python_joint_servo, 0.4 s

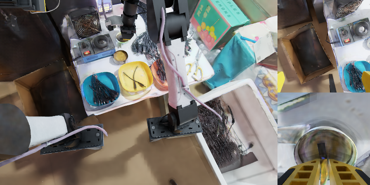R joints 15 140 117 -65 -7 -75, 457 -44 15, 0 14 -99, 100 0 0, 9. L joints 13 76 97 -83 5 13, 272 236 315, 48 2 -88, -1 -100 -3, 94. Camera -79 9 567, 38 -13 -92, -14 -99 8
right.servo_j([0.262, 2.447, 2.044, -1.138, -0.128, -1.302])
right.gripper.move(0.009)
left.servo_j([0.221, 1.324, 1.697, -1.453, 0.093, 0.220])
left.gripper.move(0.094)

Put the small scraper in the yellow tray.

right.servo_j([0.264, 2.443, 2.044, -1.143, -0.128, -1.300])
right.gripper.move(0.005)
